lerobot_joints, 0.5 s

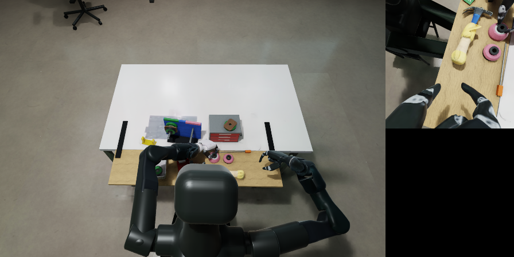R joints -30 -72 17 -11 14 15 45, 387 -305 176, -17 48 -86, 95 30 -3, 32, tips 8 91 174, 9 142 189, -5 90 119, -23 94 124, -42 95 121. L joints -88 18 -113 24 -35 8 12, 500 -69 36, -21 -26 -94, 78 -62 -1, 28, tips -14 110 164, -14 163 173, 1 110 113, 22 112 112, 38 116 113. Camera -89 12 1257, 53 4 -85, 4 -100 -1
{"right_j1.pos": -30.2, "right_j2.pos": -72.5, "right_j3.pos": 17.0, "right_j4.pos": -10.6, "right_j5.pos": 13.5, "right_j6.pos": 15.1, "right_j7.pos": 45.3, "right_grip.pos": 35, "right_thumb_x.pos": 7.9, "right_thumb_y.pos": 90.8, "right_thumb_z.pos": 173.8, "right_index_x.pos": 8.6, "right_index_y.pos": 141.6, "right_index_z.pos": 188.6, "right_middle_x.pos": -4.5, "right_middle_y.pos": 90.0, "right_middle_z.pos": 119.5, "right_ring_x.pos": -23.4, "right_ring_y.pos": 94.1, "right_ring_z.pos": 124.4, "right_little_x.pos": -42.0, "right_little_y.pos": 95.4, "right_little_z.pos": 121.2, "left_j1.pos": -87.7, "left_j2.pos": 17.6, "left_j3.pos": -112.7, "left_j4.pos": 24.0, "left_j5.pos": -35.4, "left_j6.pos": 8.4, "left_j7.pos": 11.9, "left_grip.pos": 31, "left_thumb_x.pos": -13.8, "left_thumb_y.pos": 109.7, "left_thumb_z.pos": 164.4, "left_index_x.pos": -13.7, "left_index_y.pos": 163.4, "left_index_z.pos": 172.8, "left_middle_x.pos": 1.0, "left_middle_y.pos": 109.8, "left_middle_z.pos": 112.6, "left_ring_x.pos": 21.6, "left_ring_y.pos": 111.8, "left_ring_z.pos": 112.4, "left_little_x.pos": 37.8, "left_little_y.pos": 115.5, "left_little_z.pos": 112.8}

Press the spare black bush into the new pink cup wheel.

{"right_j1.pos": -30.2, "right_j2.pos": -72.5, "right_j3.pos": 17.0, "right_j4.pos": -10.6, "right_j5.pos": 13.5, "right_j6.pos": 15.1, "right_j7.pos": 45.3, "right_grip.pos": 41, "right_thumb_x.pos": 7.9, "right_thumb_y.pos": 91.5, "right_thumb_z.pos": 173.6, "right_index_x.pos": 8.7, "right_index_y.pos": 141.1, "right_index_z.pos": 188.5, "right_middle_x.pos": -4.5, "right_middle_y.pos": 90.0, "right_middle_z.pos": 119.5, "right_ring_x.pos": -23.4, "right_ring_y.pos": 94.1, "right_ring_z.pos": 124.4, "right_little_x.pos": -41.9, "right_little_y.pos": 95.4, "right_little_z.pos": 121.0, "left_j1.pos": -89.3, "left_j2.pos": 17.4, "left_j3.pos": -114.0, "left_j4.pos": 23.0, "left_j5.pos": -37.2, "left_j6.pos": 8.6, "left_j7.pos": 12.5, "left_grip.pos": 47, "left_thumb_x.pos": -13.9, "left_thumb_y.pos": 107.5, "left_thumb_z.pos": 164.9, "left_index_x.pos": -13.8, "left_index_y.pos": 168.1, "left_index_z.pos": 173.0, "left_middle_x.pos": 1.0, "left_middle_y.pos": 109.8, "left_middle_z.pos": 112.6, "left_ring_x.pos": 21.6, "left_ring_y.pos": 111.8, "left_ring_z.pos": 112.3, "left_little_x.pos": 37.8, "left_little_y.pos": 115.5, "left_little_z.pos": 112.7}
